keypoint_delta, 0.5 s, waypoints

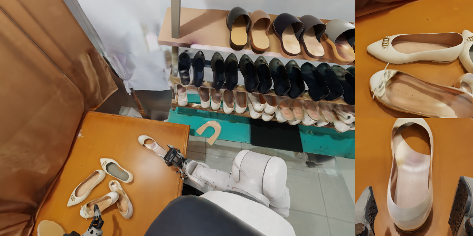R -73 875 182, -80 30 53, 55 0 83, 71. L -398 743 -122, -72 24 65, 66 -2 75, 120. Camera 953, 0 91 42, 100 0 0

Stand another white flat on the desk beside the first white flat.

R534421582560492623634492548
